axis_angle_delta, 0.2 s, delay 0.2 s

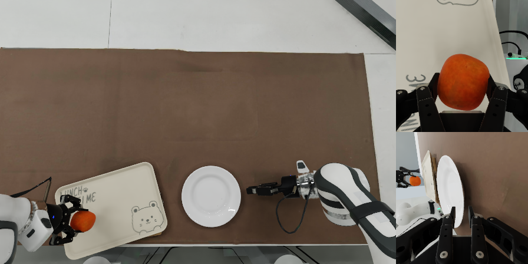R 358 -213 59, -14 86 -50, 7 -49 -87, 27. L 265 372 108, -27 -32 -91, -96 -2 29, 62. Camera 448 0 872, 16 -2 -99, 0 -100 2

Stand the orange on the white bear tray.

right position: 0.0 0.0 0.0; gripper: 2.6
left position: -0.3 5.3 -0.8; rotation: 0.11 -0.11 -0.99 5.1; gripper: 2.2
